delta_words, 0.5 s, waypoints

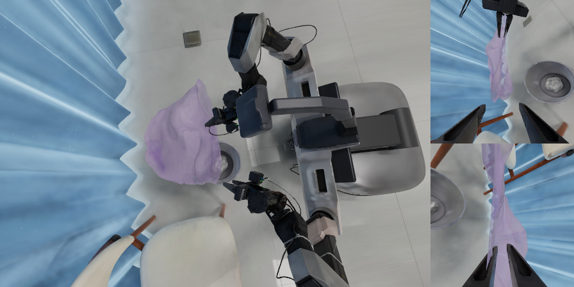R -27 790 200, -80 55 -25, -56 -83 -4, 14. L 55 744 -28, -72 63 29, 68 73 10, 49. Camera 1298, 0 99 15, 100 0 0

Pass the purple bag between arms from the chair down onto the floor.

R left 16 down 55 away 38 tipaway 3 cw 16 tipright 4 close 14 L right 11 down 64 away 25 tipaway 1 cw 6 tipright 8 open 1
